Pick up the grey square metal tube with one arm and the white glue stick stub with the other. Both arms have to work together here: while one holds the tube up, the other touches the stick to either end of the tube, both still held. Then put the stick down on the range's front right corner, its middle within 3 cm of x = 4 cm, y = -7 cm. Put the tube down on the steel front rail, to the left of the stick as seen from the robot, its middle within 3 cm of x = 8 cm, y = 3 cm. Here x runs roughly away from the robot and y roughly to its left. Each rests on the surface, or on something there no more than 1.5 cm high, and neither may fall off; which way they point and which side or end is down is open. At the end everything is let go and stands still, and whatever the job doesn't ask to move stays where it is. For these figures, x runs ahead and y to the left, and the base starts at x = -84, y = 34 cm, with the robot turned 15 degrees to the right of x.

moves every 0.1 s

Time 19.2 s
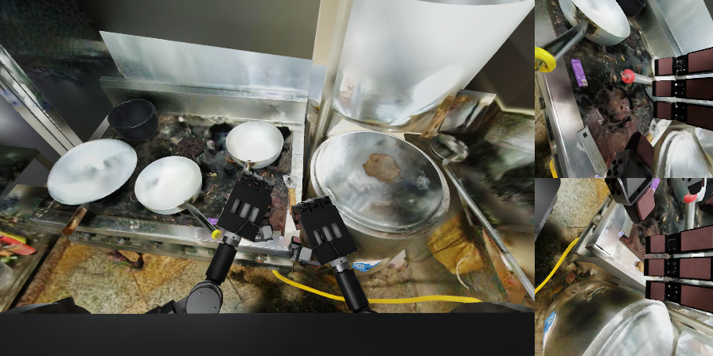C553 R521681333410528533538515591038e618651232 L490673351579550537535512407050e399649246 E500554

L509516489495506503500
L513525486492508504500e505502485
L510535490493506502500e506501493
L507545494495504502500
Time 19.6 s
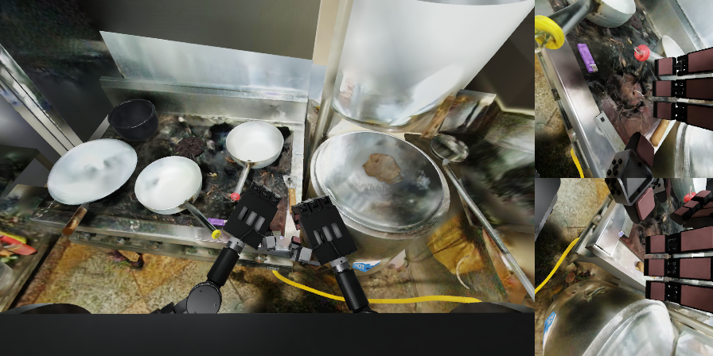C553 R521681333410528533538515591038e618651232 L495686346580556523526504403050e400649244 E500554

L506544498498504503500
L504540500498503502500
L503527500e514498501
L502516500e515499494
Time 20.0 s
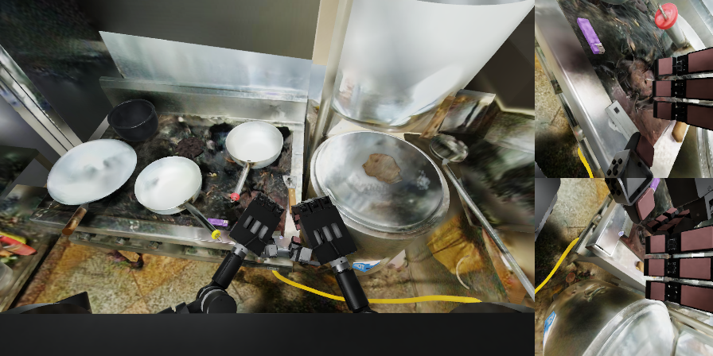C553 R521681333410528533538515591038e618651232 L496701346579558519522502403050e403648249 E500554

L500509499
hold
hold
hold
L499507501500501500500
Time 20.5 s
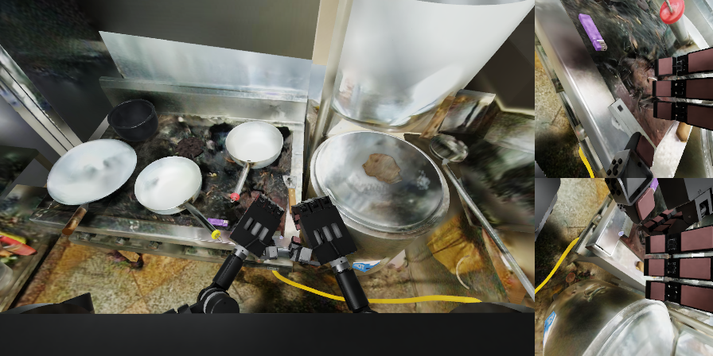C553 R521681333410528533538515591038e618651232 L496703346579558519522502402050e404648248 E500554

L497513501499502500500
L498516500
L499518500e515498498
L501512500501500501493e516498493
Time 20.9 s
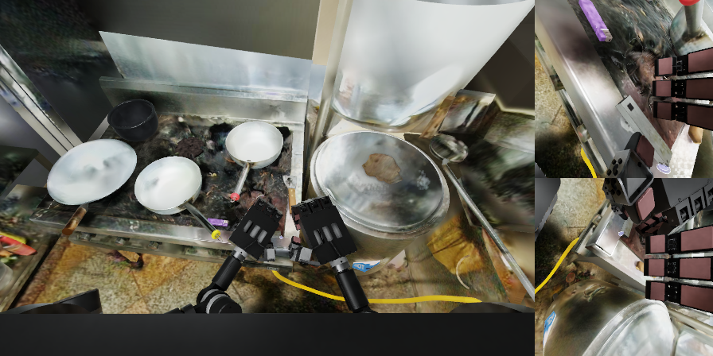C553 R521681333410528533538515591038e618651232 L496709346580558517521501402046e407647250 E500554

L500507499500500501493
L500504500500500500491
L500504500500500500490
L501503500500500500496e511499492
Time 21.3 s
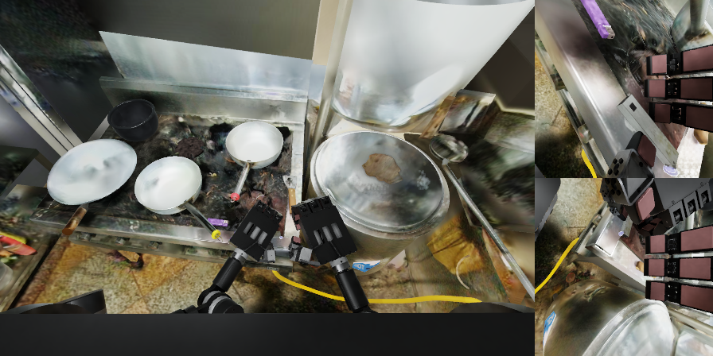C553 R521681333410528533538515591038e618651232 L496711346579559518521501402032e409647250 E500554

L501503500500500500494e512499490
L500503499500500501490
L500501499500500500489
hold
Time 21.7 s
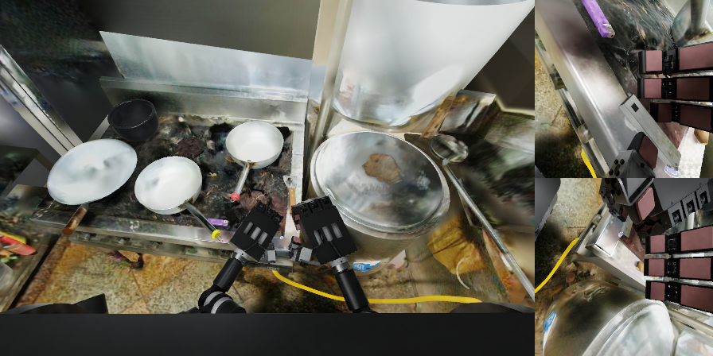C553 R521681333410528533538515591038e618651232 L496711346579558518521502402016e412646247 E500554

hold
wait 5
L500496500
L500491500
L500482501499500499500
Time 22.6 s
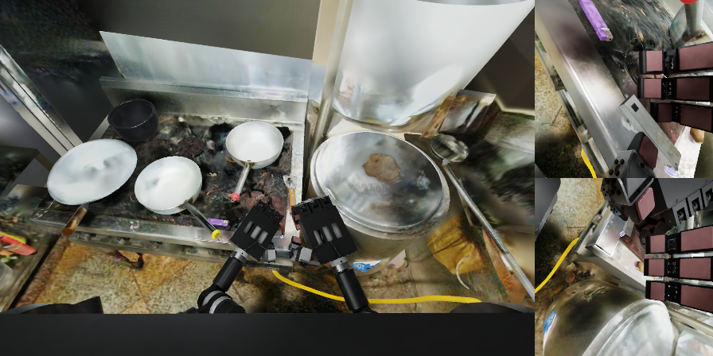C553 R521681333410528533538515591038e617651232 L496708346579559517520501402016e410647245 E500554

Re492501487 L500475501497501499500
Re490501484 L499474501491501497500e496503478
L499475501486501494500e506500475
L499479502485501493500
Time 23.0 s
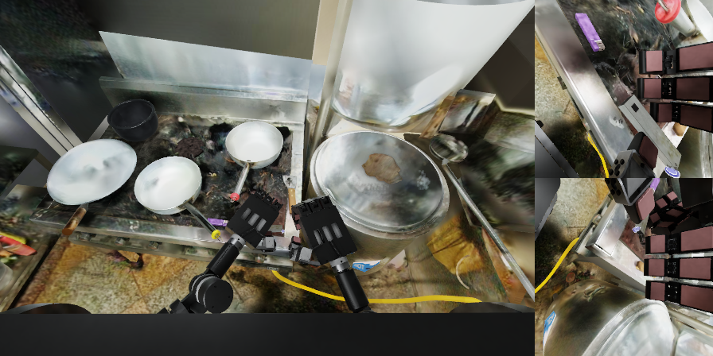C553 R521681333410528533538515591038e615651228 L497697346583556506517485403016e411647237 E500554

L500482502485502493500
L500483502484502493500
Re494500492 L500484502484502494500
Re493500490 L501485503484502494500
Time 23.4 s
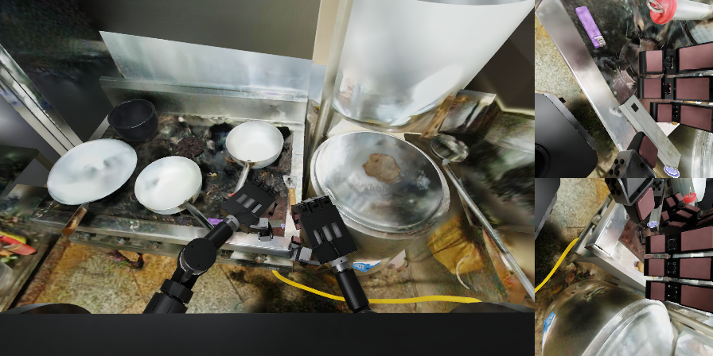C553 R521681333410528533538515591038e614651227 L497690346587547489510459409016e426640234 E500554

L502484504484501494500
L501483506485502494500e513491523
L501483508485502494500e500498529
R497499494 L498484511486503496500
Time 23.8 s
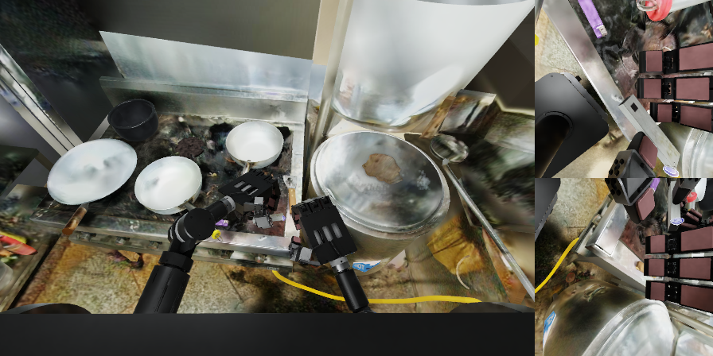C553 R521681333410528533538515591038e613650226 L498683348591534475502437423016e433635244 E500554

R495498488500498500500 L500483511486503495500
R487502489500497500500 L500481514486502494500
R481506493501497500500e488501501 L500480515485502494500e484497543
R475512506501497501500 L500481515486502495500e478498544
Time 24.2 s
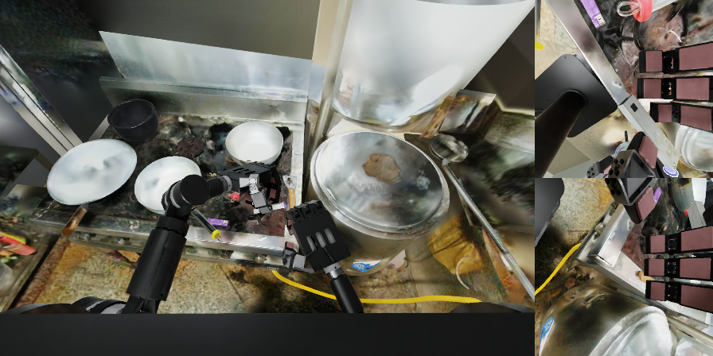C553 R514682330408527529534515593038e610650226 L498675352592517466492420441016e430632261 E500554

R471519517501497500500 L497485516488503496500
R478513515501497500500 L499487512491502496500
R487508509 L499491509494501498500
R494504505e488500498 L500496504497501499500e489501511
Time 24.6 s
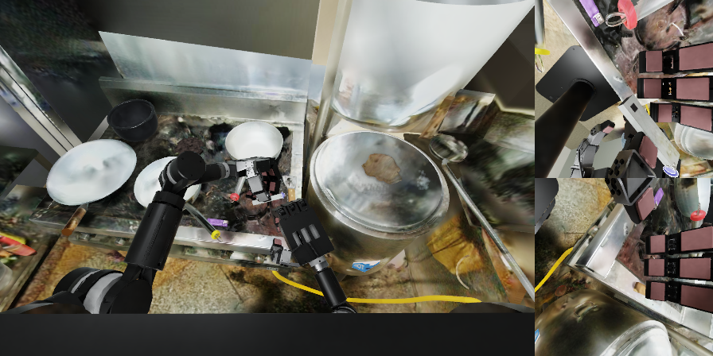C553 R506688335407526526531514594038e604651235 L498670356592507461487413452016e427628273 E500554

R498500501e492500493 L500499502e490505503
L498502500
hold
hold
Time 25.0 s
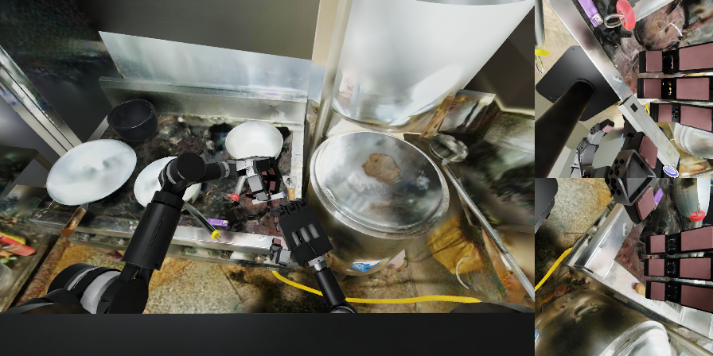C553 R506688335407526527531514594038e602650234 L498670357592508461487413452016e425629274 E500554

hold
R500509501
R500518501501499500500
R499532503
R499544504500498499500e478497514
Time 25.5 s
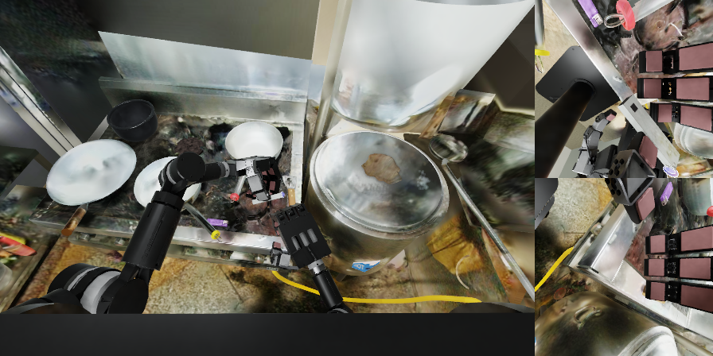C553 R506699336407525525530515594038e600650238 L498670357592508461487413452016e425629274 E500554

R499533503500498498487e476497506
R499522502501500498487
R499511501
R499502500
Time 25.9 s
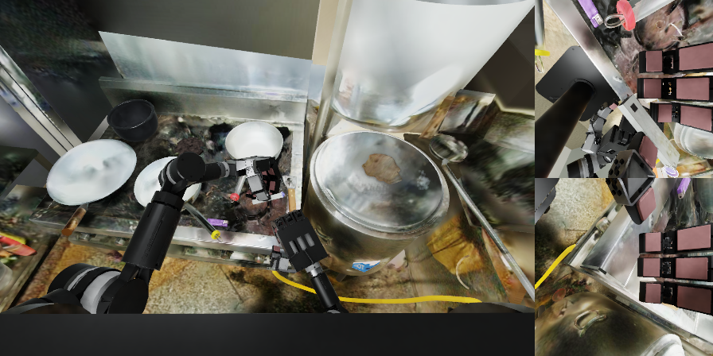C553 R505707336407527525529513595025e593649241 L498670357592508461487413452016e425629274 E500554

hold
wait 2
R501503501499500500500
R501506501
R501507501
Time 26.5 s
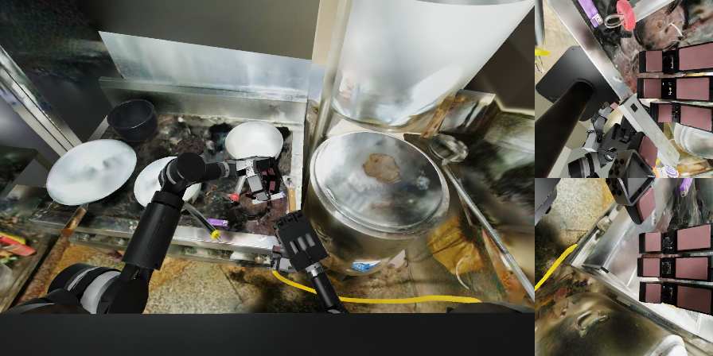C553 R506708336407527525529514595025e592649241 L498670357592508461487413452016e425629274 E500554

R500507500e484497495
R500506500e482497493
R500507499
R500505500
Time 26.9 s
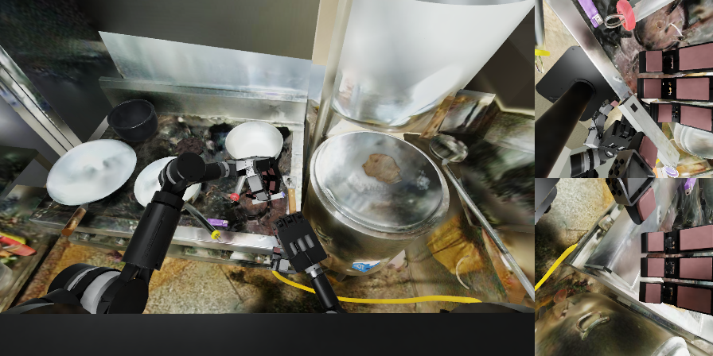C553 R506711336407527525529514595025e586647240 L498670357592508461487413452016e425629274 E500554

R500504500
R500504500e487497497
R500504500e485496497
R500504500
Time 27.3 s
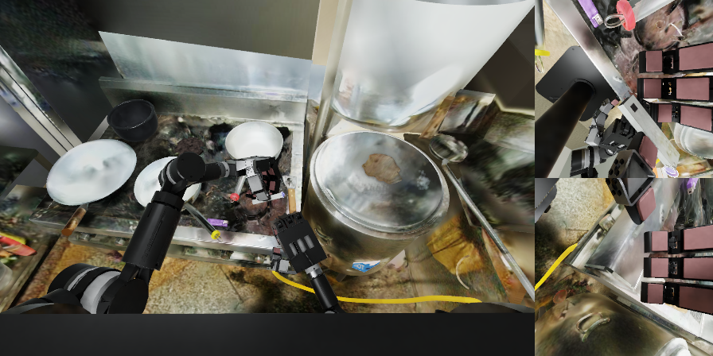C553 R506712337407527525529514595025e583646239 L498670357592508461487413452016e425629274 E500554

hold
hold
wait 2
R502499499499501501500
R504498498
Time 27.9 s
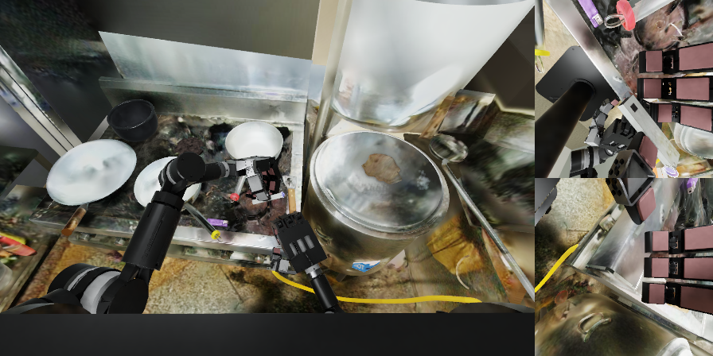C553 R506711336407526525530515594025e583646239 L498670357592508461487413452016e425629274 E500554

R503500499500500500494
R501501500500500500494
hold
hold
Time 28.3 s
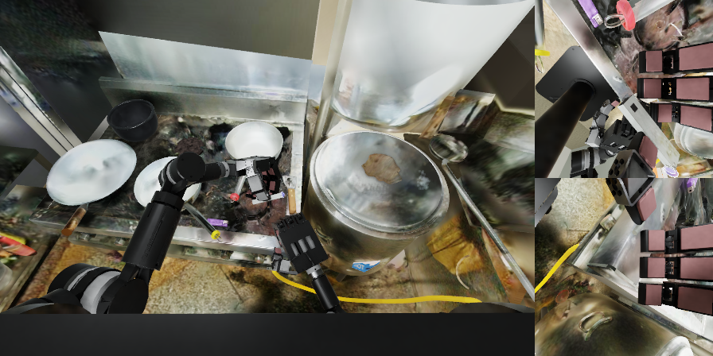C553 R507712336407526525530515594018e584647238 L498670357592508461487413452016e425629274 E500554

R500501500500500500494
R500501500500500500494
Re494499498
Re494499498
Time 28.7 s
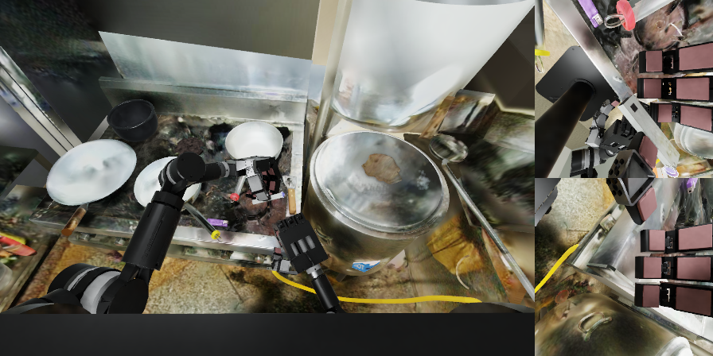C553 R507712336407526525530515594013e582646238 L498670357592508461487413452016e425629274 E500554

hold
hold
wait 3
R500500500501500500500
R500499500
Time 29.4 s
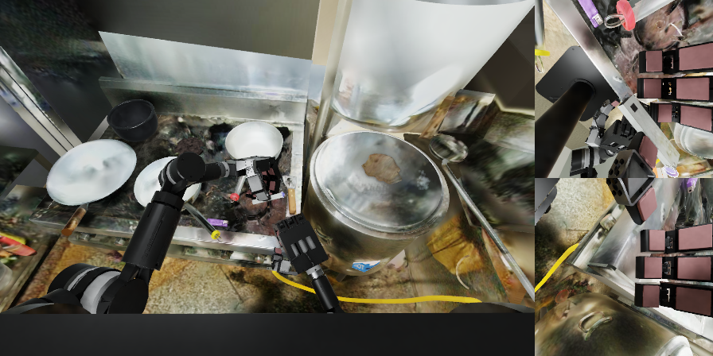C553 R507711336407526525530514594012e582646238 L498670357592508461487413452016e425629274 E500554

hold
R500498501
R500497501
R501497503
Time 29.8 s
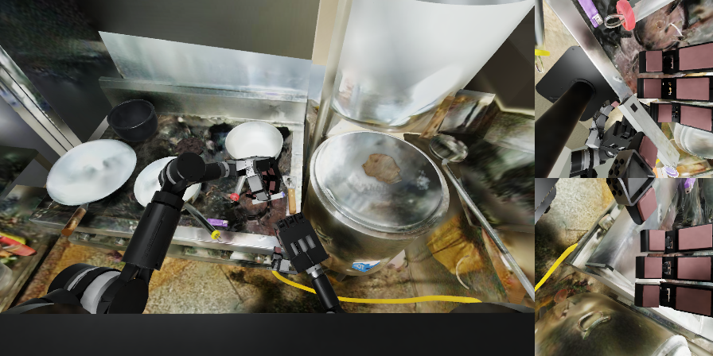C553 R507710337407526525530514594013e583646237 L498670357592508461487413452016e425629274 E500554

R501496506
R501495508
R501495509
R501495509
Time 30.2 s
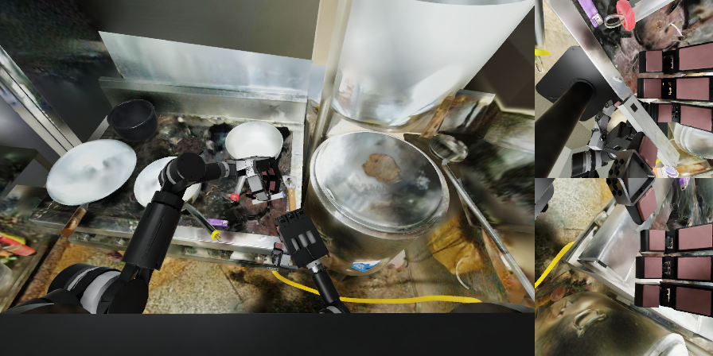C553 R507708340407526525530514594013e584647238 L498670357592508461487413452016e425629274 E500554

R501495508
R501497506
R501498504
R500498502
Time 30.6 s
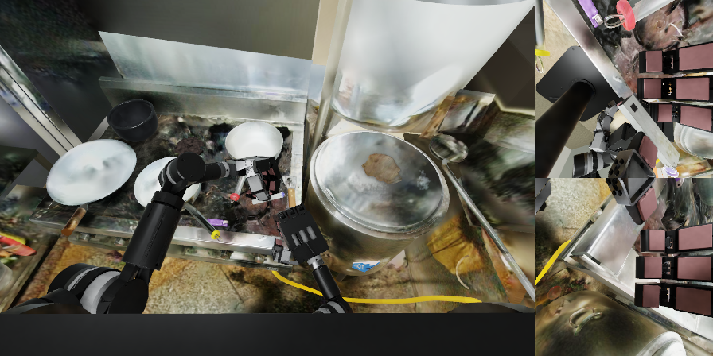C553 R507707342407526525530514594013e585647239 L498670357592508461487413452016e425629274 E500554

hold
hold
hold
R501499501 L498496499
R502497501 L496492497
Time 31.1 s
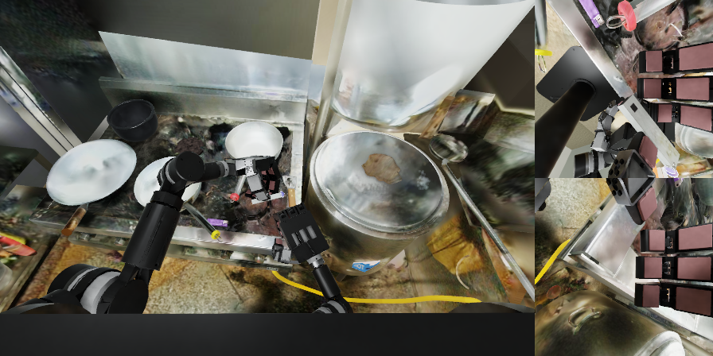C553 R508706342407526525530514594013e586647239 L497669356592508461487413452016e424630273 E500554

R504496501499500501500 L492484493500500501500
R505495501498500502500 L489476490e486510498
R506492501498501503500 L486470488500501501500e480511501
R508489502498501504500 L481468486500503502500
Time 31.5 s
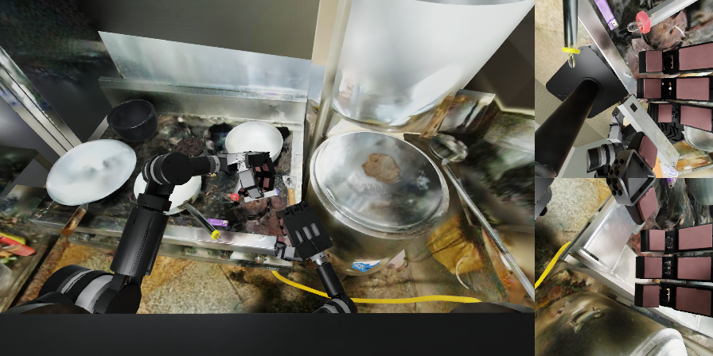C553 R510703343406523525530518594013e590648236 L492657351591509460487413453016e420633273 E500554

R510486503497501505500e520505495 L482466486
R512485503497501505500e522505495 L483466487500501501500
R513482503496500506500 L486475488e483504508
R515479504496501507500 L489482490500501501500e479505508
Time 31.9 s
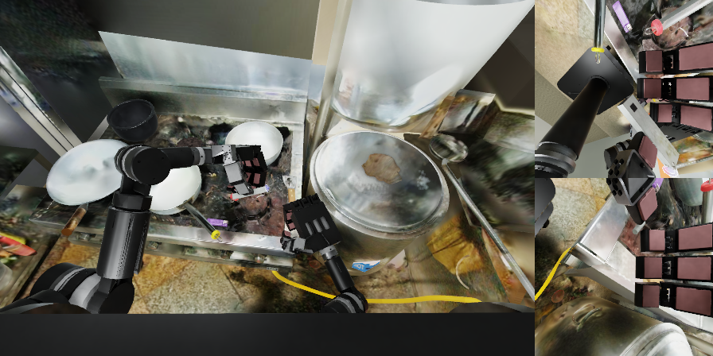C553 R515695344405516525529526592013e599650233 L485644345590509458487412454016e416634274 E500554

R517477505496502507500 L493501494500502502500
R517477505495501507500 L502514498500502501500
R515476506495501508500e516501494 L507526500
R513477506495502508500e512501495 L511535503499502501500
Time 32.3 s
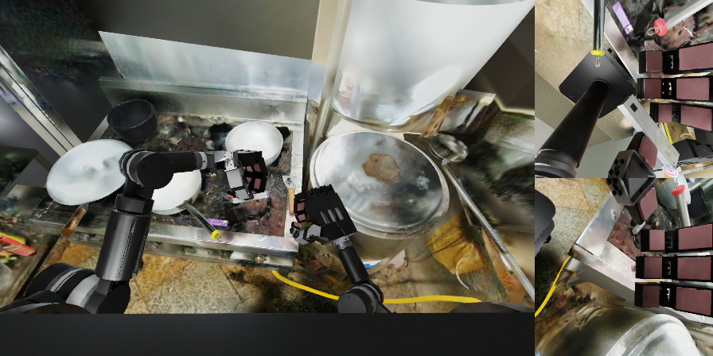C553 R521685347404507526527536589013e604650229 L487652345589511455488412454016e413635273 E500554

R508477507495501508500 L513539504e493503501
R505478508495501508500 L514540506e492503502
R502481508496501507500 L513541506499501501500
R498483508496501507500 L514540506
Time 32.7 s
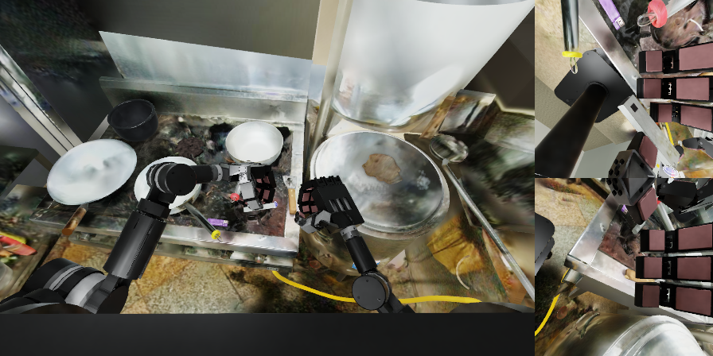C553 R523676350404498527523545586013e601649227 L493670347588511454488411455016e412635274 E500554

R494484509496501506500 L513535505499501501500
R491486510496501506500 L511530504
R487487511496502507500 L508520503
R483488511496501506500 L504512501e496499506
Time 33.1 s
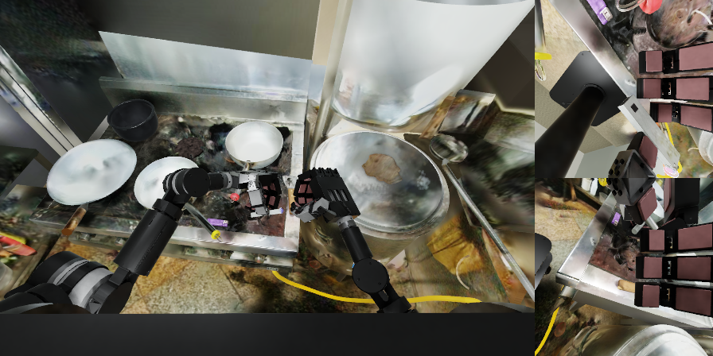C553 R518670354405491529520553583013e591648228 L497681349588511453488411456016e414634276 E500554

R482489511497501506500 L502505501e493500505
R482490511497501506500 L500502501
R483493509497500505500
R485494507497501504500
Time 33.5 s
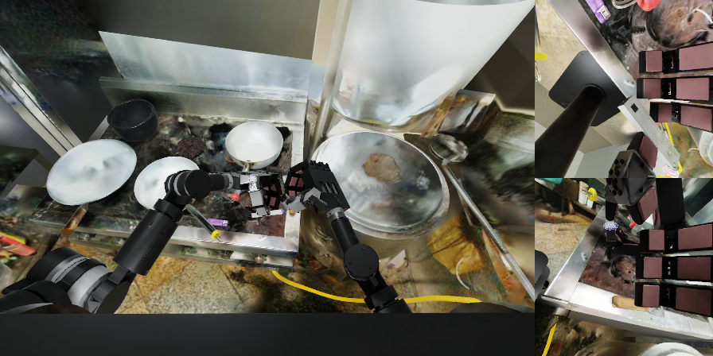C553 R511666359406486530517558580013e583645231 L497682349587512453488411456016e412634277 E500554

R487497504498501503500
R489500503499500503500e498500506
R492505500
R495507497
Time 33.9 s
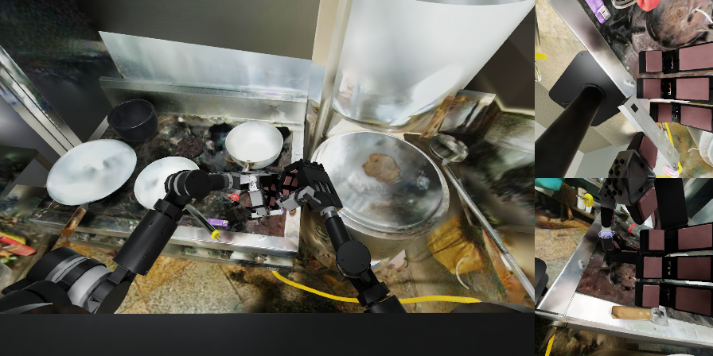C553 R507667359406483531515560579013e580645233 L497682349587512453488411456016e412634277 E500554

R496508496 Le494501503
R497508496 Le493501503
R498506497
R498504499
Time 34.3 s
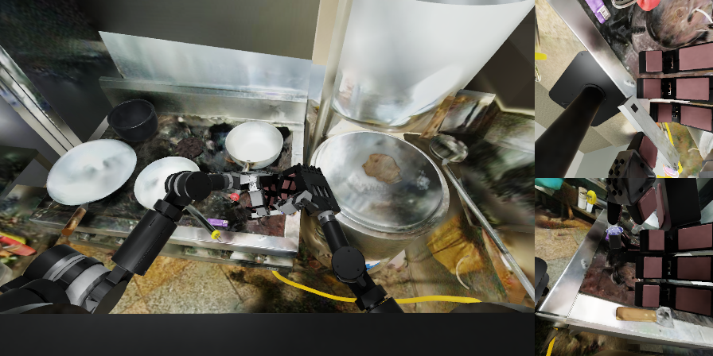C553 R505670358406483531515560579013e582645233 L497682349587512453488411456016e411634278 E500554

R499502500
hold
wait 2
R500502499
R500504499
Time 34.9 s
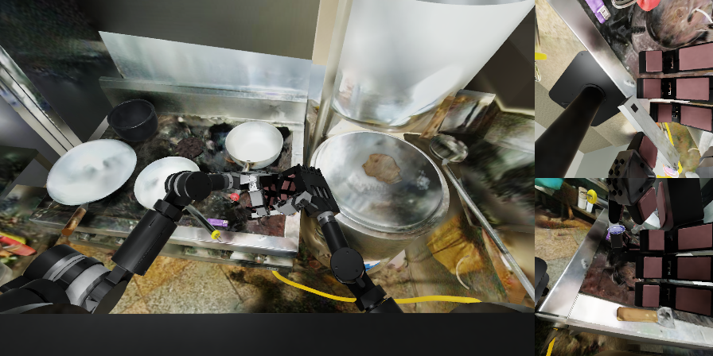C553 R505671358406483531515560579013e583646234 L497682349587512453488411456016e411634278 E500554

R500506498
R500508497
R500507497
R499505498
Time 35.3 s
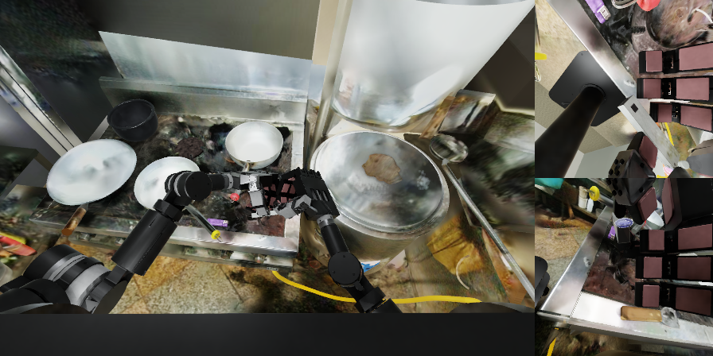C553 R505673357406483531515560579013e585646234 L497682349587512453488411456016e411634278 E500554

R499503499
R499503499
R499502499
hold
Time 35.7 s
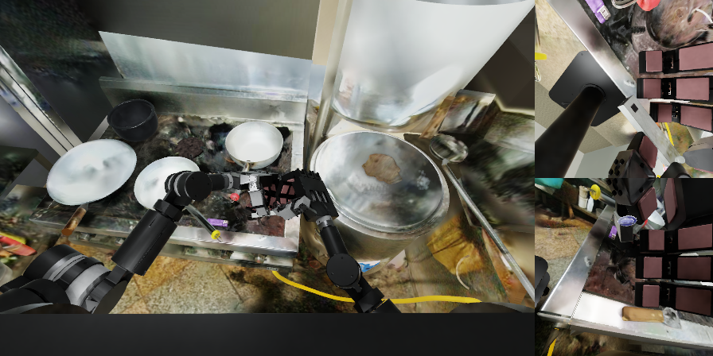C553 R505674356406483531515560579013e585646234 L497682349587512453488411456016e410634277 E500554

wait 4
R501498501 L498501495
R502496502 L496501491
R504491505 L493502497500499500500
R506486507 L490502503500498500500
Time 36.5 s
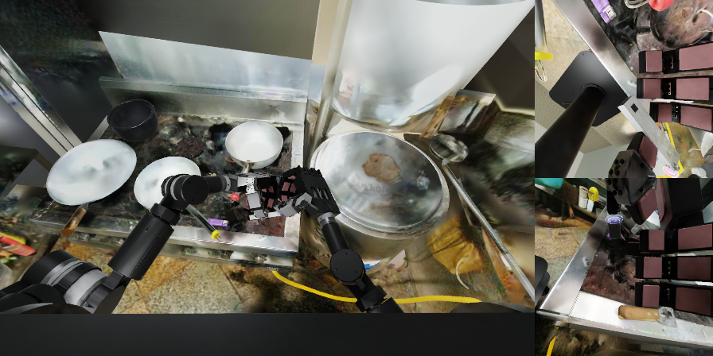C553 R506671358406483531515560579013e584646234 L495682348588512454489411456016e409636276 E500554

R507487505 L492501507500498500500
R508490503500501499500 L495500509
R509498496501501497500 L498500506
R509505490502501497500
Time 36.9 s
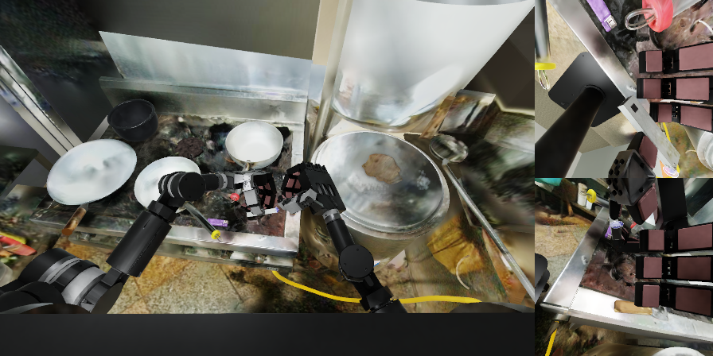C553 R510668357406486532518558579013e583645230 L493682350589512455489411456016e408635277 E500554

R510512485503501495500e522507491
R511516481504500493500
R512521477504500492500
R512525476505501490500 Le495502500
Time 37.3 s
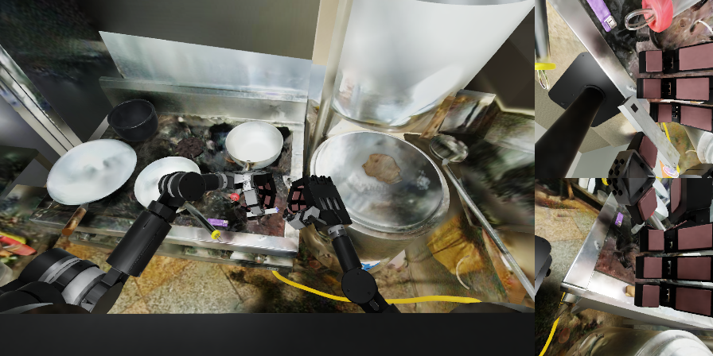C553 R515675349406494532525550583012e592648226 L493682350589511455489411456016e408635277 E500554

R509526480506501488500 Le494502500
R507527484506501488500
R503528488506500488500
R501527492506500488500
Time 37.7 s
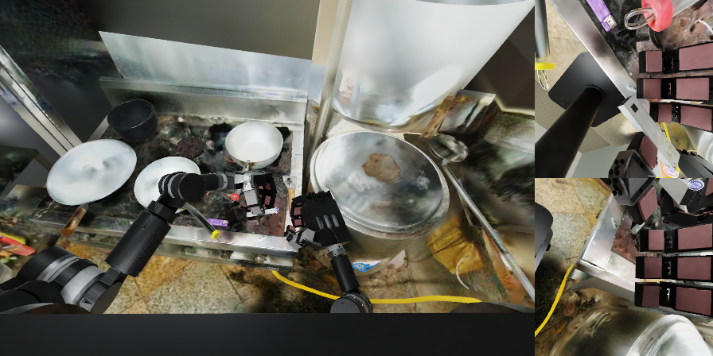C553 R517687342406509534534537586012e597649225 L493682350589512455489411456016e407635277 E500554

R500526496507501488500
R498526498507501488500
R497527498506501488500
R497528498506501488500
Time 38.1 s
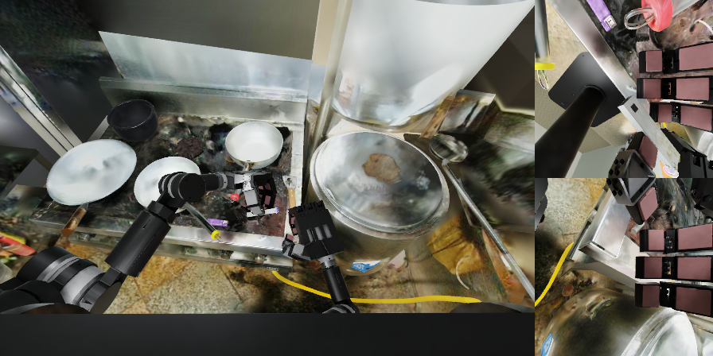C553 R517699341410523537542520589012e594649230 L493682350589512455489411456016e407635277 E500554

R498525499504500492500
R498523499502500496500
R499518500
R498514500
